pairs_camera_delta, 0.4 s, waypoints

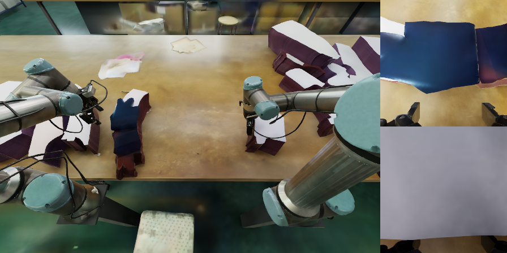R 339 12 875, 24 63 73, -31 77 -56, 86. L -455 -47 790, 25 53 81, 20 79 -58, 87. Camera 763, 0 -59 -81

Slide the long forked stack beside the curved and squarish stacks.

R: position x=+135 y=+59 z=-43 rotation rx=+0.0 ry=-0.9 rz=-1.1 grip=-1 | L: position x=+0 y=+0 z=+0 grip=+1
